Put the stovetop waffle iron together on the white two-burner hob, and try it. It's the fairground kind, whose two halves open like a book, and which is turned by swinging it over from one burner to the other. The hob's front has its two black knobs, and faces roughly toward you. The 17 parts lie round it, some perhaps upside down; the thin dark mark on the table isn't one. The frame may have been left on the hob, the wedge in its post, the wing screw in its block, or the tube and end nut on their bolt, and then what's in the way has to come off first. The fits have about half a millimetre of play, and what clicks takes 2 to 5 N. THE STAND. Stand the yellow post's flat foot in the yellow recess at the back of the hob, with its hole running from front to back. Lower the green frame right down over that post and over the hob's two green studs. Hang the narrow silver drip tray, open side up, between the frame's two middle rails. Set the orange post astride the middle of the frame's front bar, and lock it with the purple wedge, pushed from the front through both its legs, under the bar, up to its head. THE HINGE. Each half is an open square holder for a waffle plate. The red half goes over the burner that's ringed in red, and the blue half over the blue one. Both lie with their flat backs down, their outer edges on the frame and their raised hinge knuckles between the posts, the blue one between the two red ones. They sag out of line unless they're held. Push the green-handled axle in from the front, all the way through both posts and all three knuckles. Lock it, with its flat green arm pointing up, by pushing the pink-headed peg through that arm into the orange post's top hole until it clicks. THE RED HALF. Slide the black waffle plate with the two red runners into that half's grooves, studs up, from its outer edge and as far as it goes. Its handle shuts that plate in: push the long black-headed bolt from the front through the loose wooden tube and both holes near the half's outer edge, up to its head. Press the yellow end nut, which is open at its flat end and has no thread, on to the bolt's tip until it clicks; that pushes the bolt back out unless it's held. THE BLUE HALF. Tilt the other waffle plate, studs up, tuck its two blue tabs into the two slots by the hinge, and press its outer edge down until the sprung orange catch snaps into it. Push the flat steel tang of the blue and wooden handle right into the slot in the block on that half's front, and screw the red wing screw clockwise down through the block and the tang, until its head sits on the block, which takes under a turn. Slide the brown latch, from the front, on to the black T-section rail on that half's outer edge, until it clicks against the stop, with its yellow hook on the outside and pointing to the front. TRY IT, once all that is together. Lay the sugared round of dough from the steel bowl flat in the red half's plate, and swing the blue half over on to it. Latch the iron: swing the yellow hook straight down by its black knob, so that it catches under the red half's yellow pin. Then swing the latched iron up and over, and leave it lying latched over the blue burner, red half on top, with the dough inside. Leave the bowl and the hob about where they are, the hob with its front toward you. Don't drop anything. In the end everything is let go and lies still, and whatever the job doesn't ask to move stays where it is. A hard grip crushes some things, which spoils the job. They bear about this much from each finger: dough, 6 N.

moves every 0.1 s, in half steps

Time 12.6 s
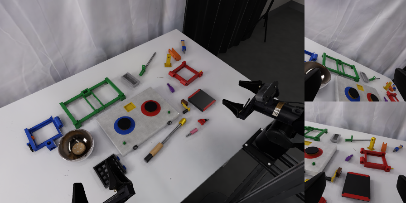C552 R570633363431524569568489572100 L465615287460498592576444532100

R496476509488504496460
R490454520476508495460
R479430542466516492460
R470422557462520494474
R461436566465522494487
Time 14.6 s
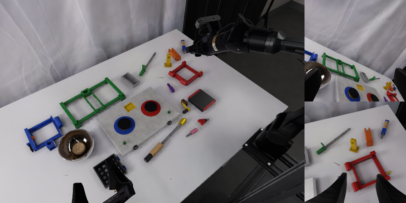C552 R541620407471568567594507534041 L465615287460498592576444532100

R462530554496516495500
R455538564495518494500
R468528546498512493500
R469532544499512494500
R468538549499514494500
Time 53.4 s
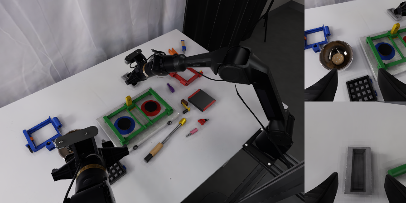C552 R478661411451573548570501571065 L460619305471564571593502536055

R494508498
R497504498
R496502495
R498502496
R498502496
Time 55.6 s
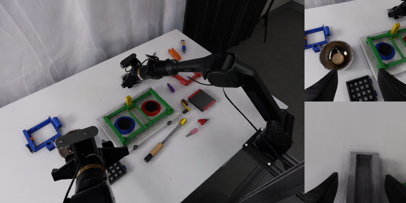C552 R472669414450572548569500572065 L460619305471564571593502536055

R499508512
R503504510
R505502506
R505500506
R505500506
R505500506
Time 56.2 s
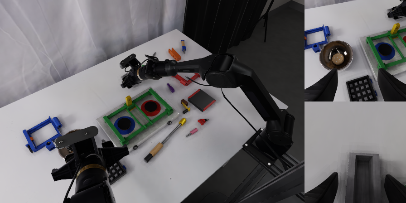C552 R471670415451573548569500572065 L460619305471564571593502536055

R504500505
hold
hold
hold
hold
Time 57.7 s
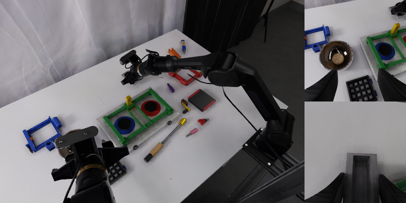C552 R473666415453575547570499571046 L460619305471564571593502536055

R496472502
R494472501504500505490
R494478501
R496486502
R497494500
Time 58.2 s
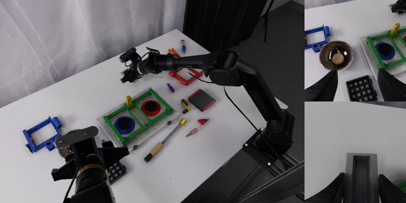C552 R472663415452573548570500571046 L460619305471564571593502536055

R497496500
hold
hold
hold
hold
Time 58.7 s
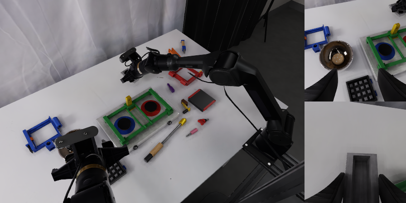C552 R472663415452573548570500571046 L460619305471564571593502536055

hold
R500486473495502504490
R504474445492506504490
R512466427486510505490
R515468414486512505490
R525474414486512502490
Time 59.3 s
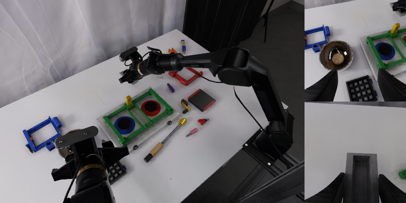C552 R473655405450573547573507568046 L460619305471564571593502536055

R523488442488510499490
R529492444491510496490
R536492439491512496490
R544490428488514496490
R534494445492510497490
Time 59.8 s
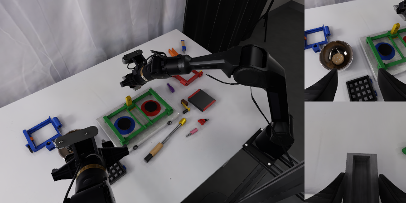C552 R477650393451574546577513562046 L460619305471564571593502536055

R536496442495508494490
R542498437498508493490
R553498430496510492490
R540500447498508493490
R540502447504504491490
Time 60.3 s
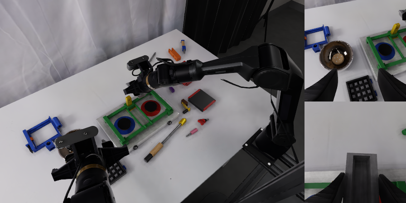C552 R483645379453575546580514559046 L460619305471564571593502536055

R543506440510500487490
R553508432512500484490
R541510448510500487490
R522522451511498488490
R506534455514498488490
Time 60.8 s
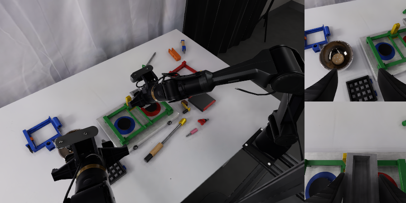C552 R487644366453573549578508562046 L460619305471564571593502536055

R501540458516498489490
R496550469511500488490
R495554486507502488490
R496552499504502488490
R496542505504504491490
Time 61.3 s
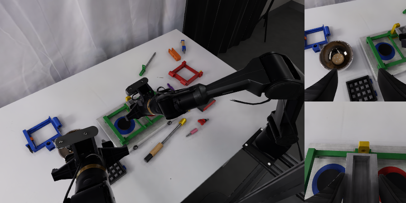C552 R484650360453572551576504564046 L460619305471564571593502536055

R499532504505502494490
R502530504503502492490
R505532506503502492490
R506536505503502492490
R506538505503502492490
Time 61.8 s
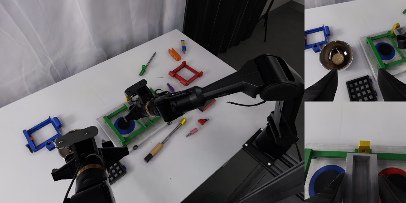C552 R483652360454572552577503564046 L460619305471564571593502536054

R509538504503502492490
R510534503502502491490
R510530503502502491490
R512528501502502491490
R512526504502502491490
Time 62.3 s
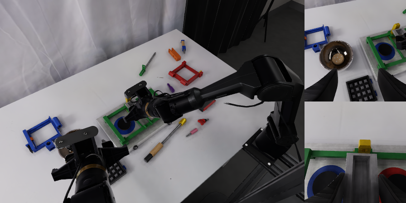C552 R483653361454571553577503563046 L460619305471564571593502536054

R510526503502502491490
R510526503502502491490
R510520503502502494490
R507512500
R506506502
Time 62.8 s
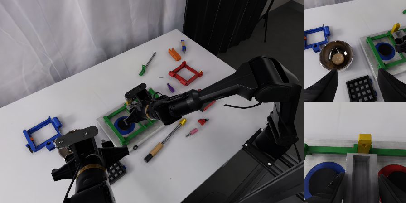C552 R483656360456573552577502563046 L460619305471564571593502536054

R503502502
R503500502
R503500502
hold
hold
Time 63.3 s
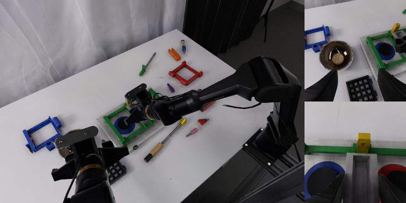C552 R484656361456572553578501563046 L460619305471564571593502536054

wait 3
R500508500
R501514498
R501518498
R501520498
R497516498
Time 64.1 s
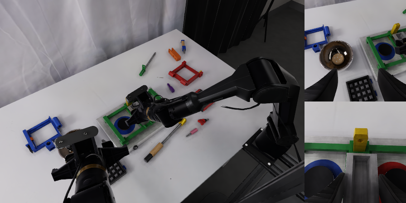C552 R485659361457572554578499562046 L460619305471564571593502536054

R495516496
R494516495
R496518495
R496514495
R497508498
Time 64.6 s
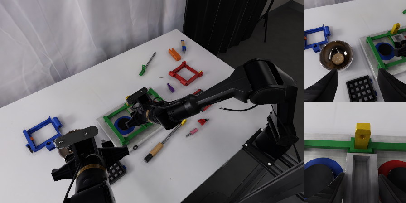C552 R484661361457572554578500563046 L460619305471564571593502536054

R497504498
R498504496
R498504496
R497504498
hold
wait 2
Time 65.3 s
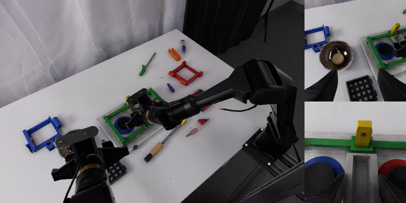C552 R484662360456572553578500563046 L460619305471564571593502536054

hold
R498498499500500500514
R498498499500500500509
R498498499500500500505
hold
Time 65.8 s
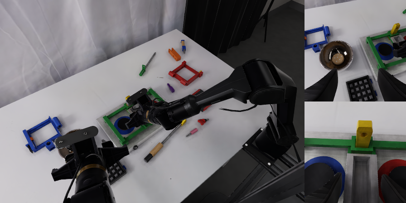C552 R484662360456572553578500563055 L460619305471564571593502536054

hold
hold
hold
R512484491
R523468482
R532462511499506494500
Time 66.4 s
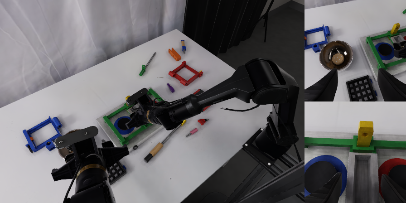C552 R485660359456573553577501564055 L460619305471564571593502536054

R537460548499510492500
R532472554500512490500
R530476570497512490500
R527478578496512489500
R527478588494510488500
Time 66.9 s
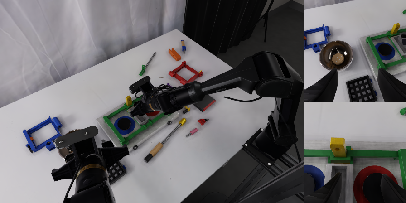C552 R490656370464577553580497559055 L460619305471564571593502536054

R523480570496508492500
R525482566495508494500
R529482572495506494500
R530478583492506494500
R525480566494506495500
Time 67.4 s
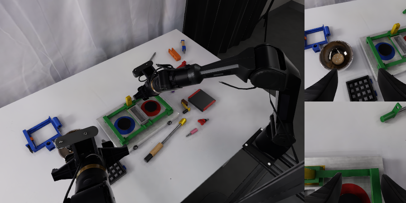C552 R494654385471581551583495556055 L460619305471564571593502536054

R526482565492504497490
R528486569492502497490
R533488580492500497495
R526490565
R525498564494502501500
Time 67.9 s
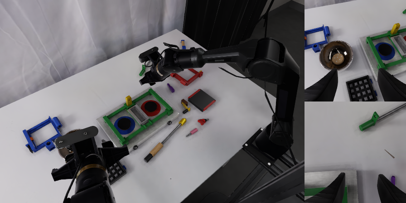C552 R500651398474584547584495555045 L460619305471564571593502536054

R525502566
R528506576495500504500
R525506564
R525508564
R528510566499500504500
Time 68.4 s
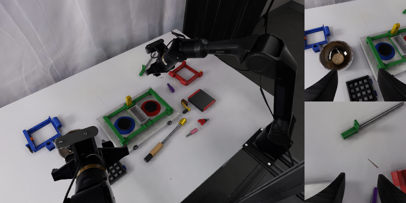C552 R506652411474585545584497554045 L460619305471564571593502536054

R532512577500500507500
R529510562
R530514560501502506500
R533516562502504504500
R539520572504504505500
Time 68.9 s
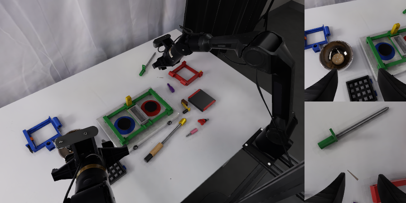C552 R513656424472585545585499553045 L460619305471564571593502536054

R533514560504504505500
R536514559504504505500
R540514560504504505500
R548516569505506506500
R540512557505506506500
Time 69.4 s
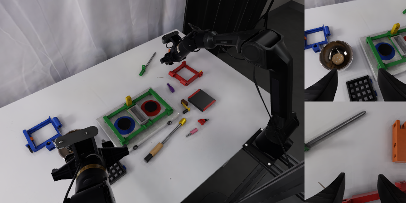C552 R522659436472584547586500551045 L460619305471564571593502536054

R540512553506506505500
R538512549505504504500
R540512547505504504500
R536512542505504504500
R528506533505504504500
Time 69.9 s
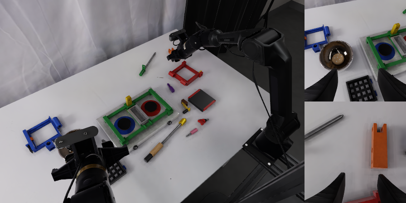C552 R530662444472582550587500549045 L460619305471564571593502536054

R520504527505504504500
R519504522
R517504520
R517502520
R516502519503504502500
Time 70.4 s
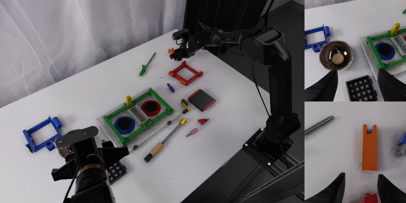C552 R533663448472581551588500548045 L460619305471564571593502536054

R516502519503504502500
R514500518505504504500
R512500514
R507500510
R505502506
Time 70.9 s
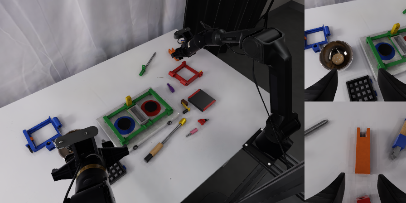C552 R534663450472580553588500547045 L460619305471564571593502536054

R505504504
R505504504
R505504504
R505504504
R504504501
